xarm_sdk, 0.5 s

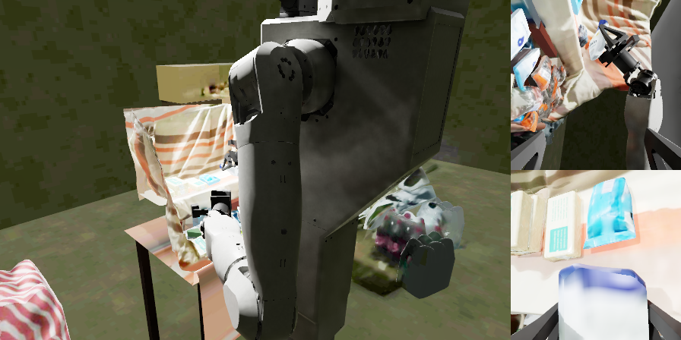R 682 -259 109, 62 26 -74, -4 -93 -36, 61. L 393 4 126, 65 -76 -7, 8 -2 100, 79. Base. Head 0 54. Camera -455 701 644, 66 -67 -34, -71 -71 0
right.set_servo_cartesian([681.6, -258.6, 109.0, -153.8, -34.5, -18.1])
right.set_gripper_position(578)
left.set_servo_cartesian([392.8, 4.4, 126.5, 93.9, 2.9, 40.9])
left.set_gripper_position(747)
base.move(0.0, 0.0, 0.0)
head.move(0.0, 54.3)

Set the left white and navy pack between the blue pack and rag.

right.set_servo_cartesian([744.8, -292.5, 98.2, -169.6, -35.3, -8.4])
right.set_gripper_position(192)
left.set_servo_cartesian([392.8, 4.5, 126.2, 93.9, 2.9, 40.9])
left.set_gripper_position(752)
